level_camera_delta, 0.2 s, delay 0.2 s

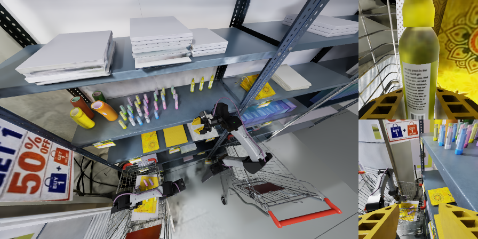R 96 553 358, -96 22 -19, -19 2 98, 46. L -405 1289 -13, -25 97 1, 95 24 20, 28. Camera 970, 0 80 60, 100 0 0

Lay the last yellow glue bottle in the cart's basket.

R500500500500500500501 L522522506504500494493
